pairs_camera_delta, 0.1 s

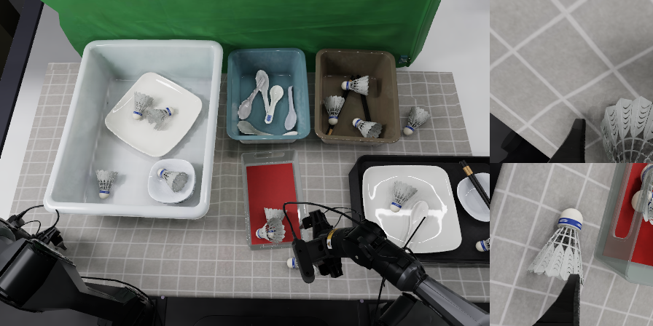R 152 186 884, -28 21 94, -32 -94 12, 76. L -507 244 992, 11 47 88, 68 -68 28, 78. Camera 1016, -4 -38 -92

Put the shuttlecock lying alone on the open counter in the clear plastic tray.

R: position x=+19 y=+18 z=+3 rotation rx=-2.2 ry=-4.3 rz=+13.7 grip=+1 | L: position x=+0 y=+0 z=+0 grip=-2
